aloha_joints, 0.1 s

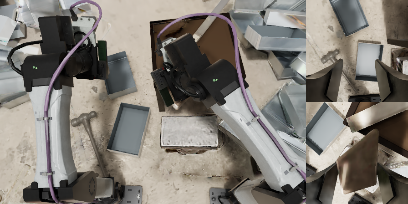R joints 37 90 104 -67 -1 5, 290 -1 296, 48 37 -80, 54 -84 -6, 68. L joints 5 88 110 -72 7 8, 343 231 338, 65 -7 -76, -10 -100 0, 58. Camera -9 -3 884, 40 10 -91, 4 -99 -10
[0.085, 1.530, 1.923, -1.259, 0.120, 0.131, 0.67, 0.640, 1.573, 1.817, -1.168, -0.013, 0.087, 0.78]

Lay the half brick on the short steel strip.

[0.085, 1.530, 1.923, -1.259, 0.120, 0.131, 0.67, 0.605, 1.669, 1.971, -1.125, 0.103, 0.116, 0.31]
